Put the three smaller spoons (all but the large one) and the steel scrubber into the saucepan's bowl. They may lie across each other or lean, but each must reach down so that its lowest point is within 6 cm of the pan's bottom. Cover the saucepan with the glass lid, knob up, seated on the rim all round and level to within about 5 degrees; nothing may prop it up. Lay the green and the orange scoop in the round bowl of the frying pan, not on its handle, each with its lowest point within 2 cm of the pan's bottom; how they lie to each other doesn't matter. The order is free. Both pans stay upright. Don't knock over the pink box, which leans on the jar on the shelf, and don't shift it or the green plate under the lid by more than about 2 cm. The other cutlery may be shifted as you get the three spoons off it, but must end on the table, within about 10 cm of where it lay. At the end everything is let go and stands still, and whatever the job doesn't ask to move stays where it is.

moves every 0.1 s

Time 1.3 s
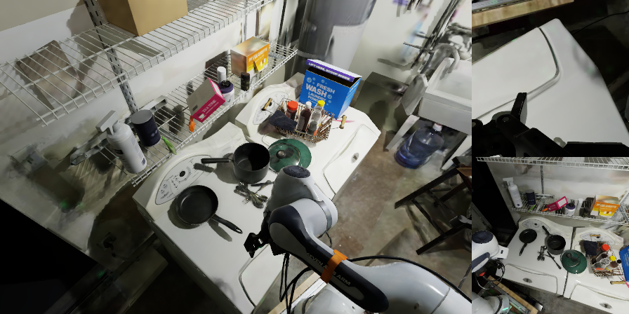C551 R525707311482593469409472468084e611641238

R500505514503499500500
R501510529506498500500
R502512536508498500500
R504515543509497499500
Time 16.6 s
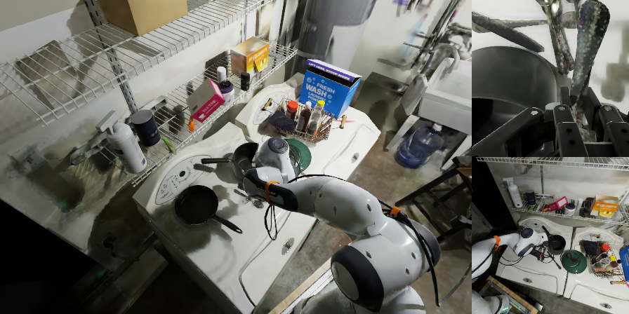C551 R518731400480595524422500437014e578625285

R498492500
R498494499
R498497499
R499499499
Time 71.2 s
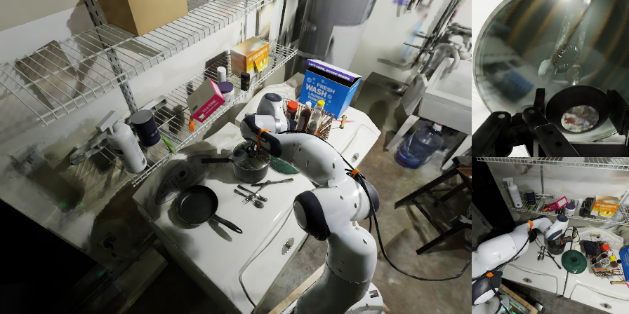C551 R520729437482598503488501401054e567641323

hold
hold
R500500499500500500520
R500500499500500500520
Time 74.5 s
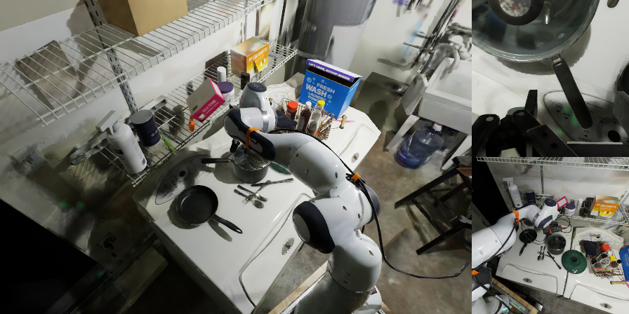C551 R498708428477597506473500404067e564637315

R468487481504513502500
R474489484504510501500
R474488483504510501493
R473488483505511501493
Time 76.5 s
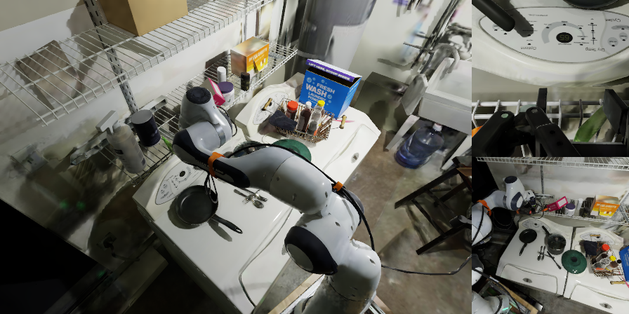C551 R450684404472593523436500423048e554635305

R451457506505521503490
R449448512505523504495
R464462515504518503495
R478479516504512501500
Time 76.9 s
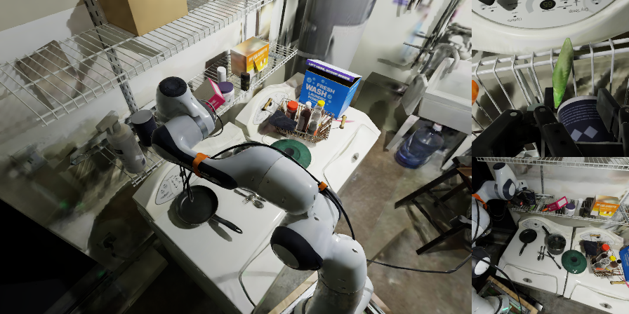C551 R438671403472591530424498435040e547640309

R489494516503507500500
R495500513503505499500
R498501509503504498500
R499500505503503498500
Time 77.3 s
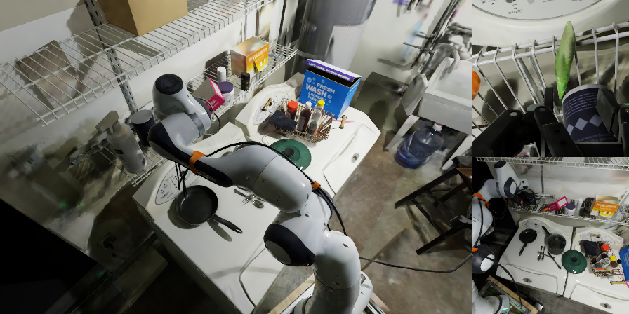C551 R436670406473591532422498438040e544643311

R498499502502502498500
hold
hold
hold
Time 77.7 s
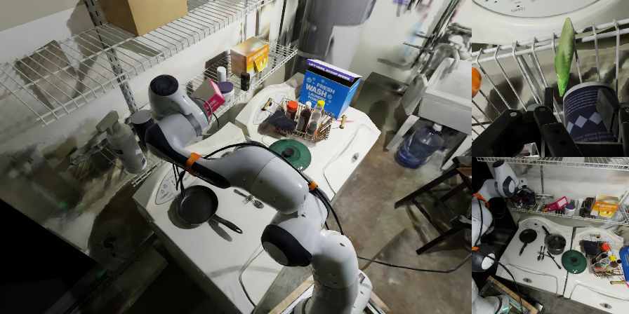C551 R435670406475591533421500439040e542643311

R502501501
hold
hold
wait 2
R499515504
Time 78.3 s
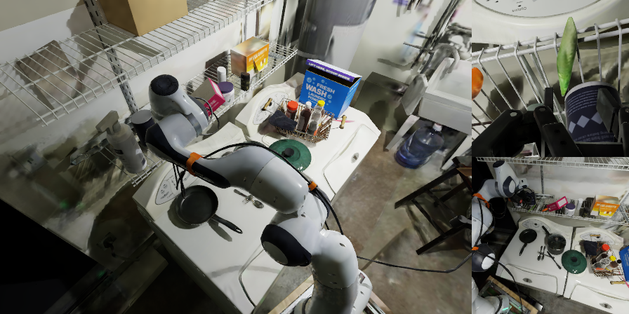C551 R436670407475591533421501439040e542644312

R497529509
R496529509
R494532513
R493532514
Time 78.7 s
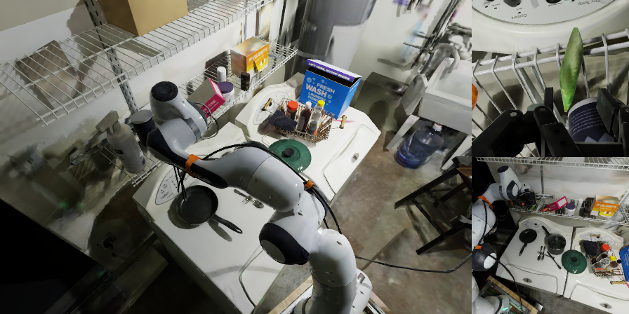C551 R435679409477592532421501439040e541645313

R493530514
R492529513
R493522510
R495515508
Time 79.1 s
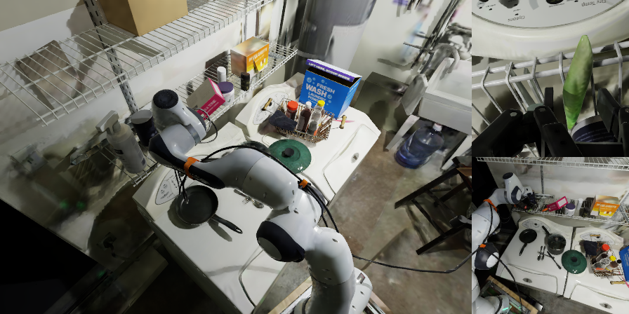C551 R433687412477592532421501439040e540647314

R497507506
R498502504
R499500504
R499500503
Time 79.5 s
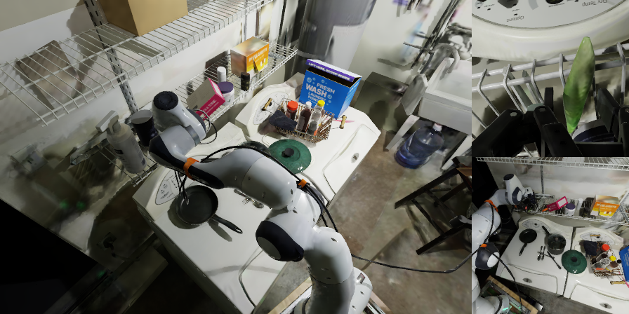C551 R433689412477592532421501439040e540647315

R499500503501500502460
R499500503501500502460
R500500502501500501464
R500501501500500501473
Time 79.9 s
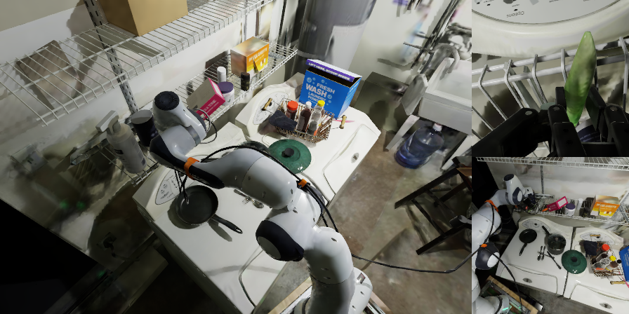C551 R432688413476591533421501439021e540647315

R500501499500500500479
R501501498500500500479
R501501498500500500479
R501501498
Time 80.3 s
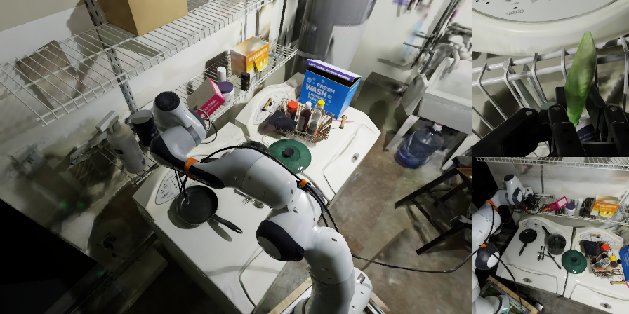C551 R432688414475591533421500439021e540647315

R501501498
R501501498
R501501498
R505490494
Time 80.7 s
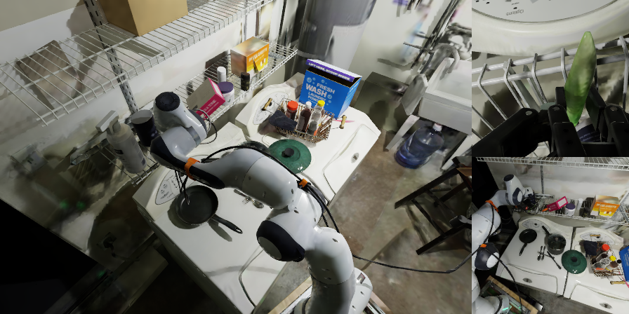C551 R432688413475591533421500439021e540646314

R509479490
R519465481
R528454473
R526463475
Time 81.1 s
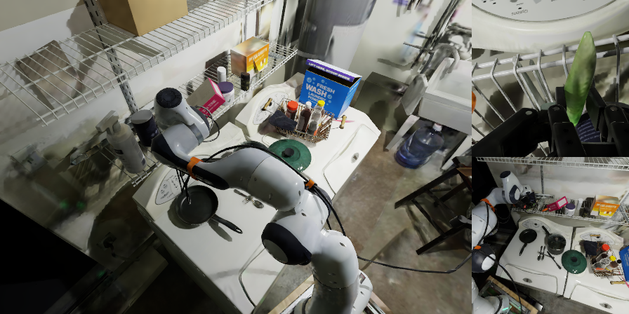C551 R436680410475590535421501439021e543643312

R519475480
R511490487
R504498493497499500490
R501501497497499500490
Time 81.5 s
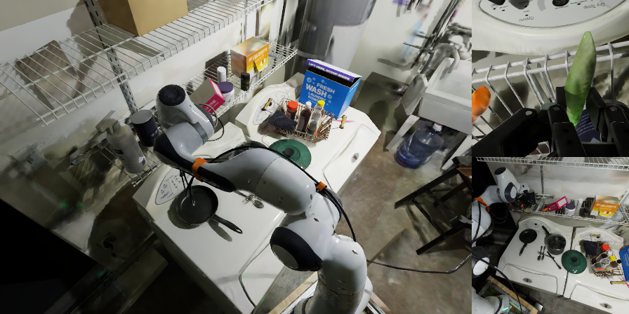C551 R440677407476591535421502439021e547639308

R500498498
R499496498
R498495498
R498495499
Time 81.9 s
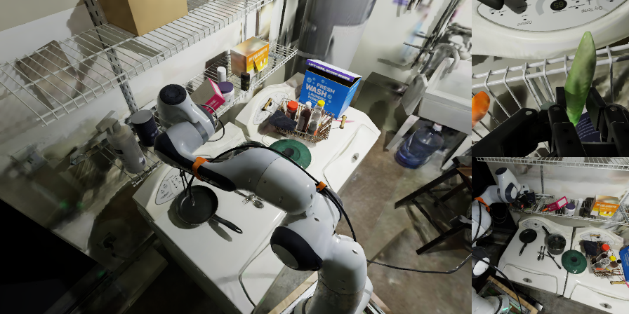C551 R440677406476591533420500440021e547639308

R498495500
R499497501
R499499502
R499501502
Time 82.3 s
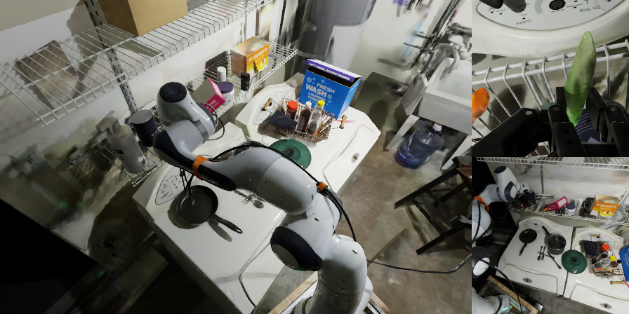C551 R440675406475591533421500439021e547639308

R499502502
R498502502
R498502502
R498501502
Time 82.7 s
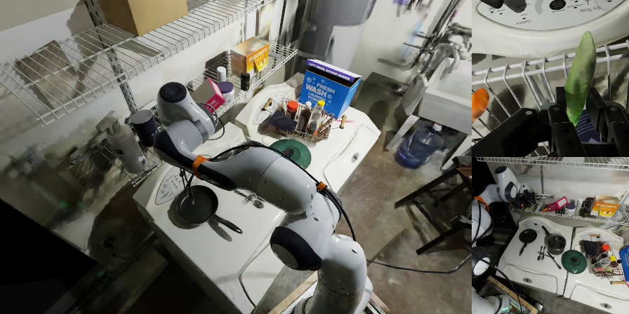C551 R440676406475591532421500439021e547639308

hold
hold
hold
hold
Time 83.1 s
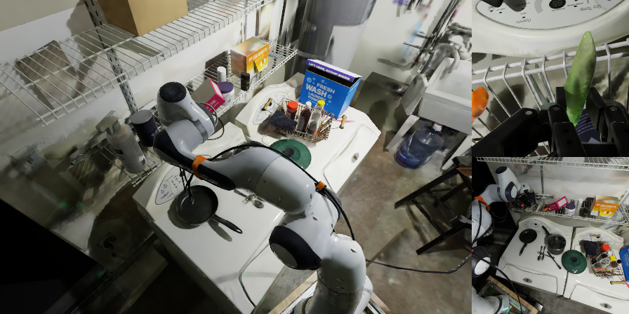C551 R440676406475591532421500439021e547639308

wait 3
R511505490
R522509480
R524510478
R530515473
R534520470
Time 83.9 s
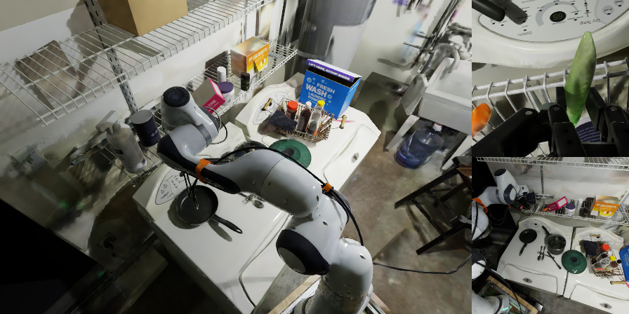C551 R444679402476592531421500438021e551636304

R537527468
R537535468
R535540470
R533543472
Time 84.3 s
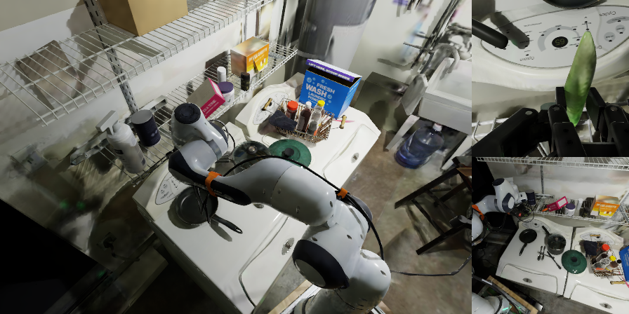C551 R451688395476592531422501438021e558631297

R529546476
R525547479
R522547481501502502490
R519548484501502502490
